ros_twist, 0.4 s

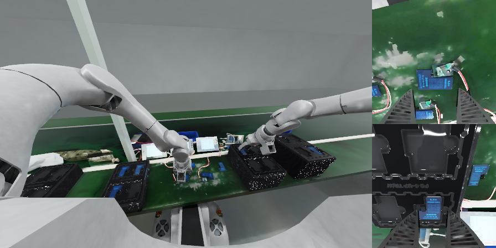R 309 -384 156, 47 6 -88, -12 99 0, 53. L 208 41 38, 33 -1 -94, 3 100 0, 82. Base. Camera -240 25 654, 88 -1 -48, -1 -100 0

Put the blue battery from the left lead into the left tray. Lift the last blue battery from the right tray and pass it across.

right_twist: {linear: {x: 0.007, y: 0.003, z: -0.008}, angular: {x: 0.01, y: -0.03, z: 0.00}}
right_gripper: {position: 0.052}
left_twist: {linear: {x: -0.020, y: -0.003, z: -0.028}, angular: {x: 0.01, y: 0.03, z: -0.03}}
left_gripper: {position: 0.083}
cmd_vel: {linear: {x: 0.000, y: 0.000}, angular: {z: 0.000}}
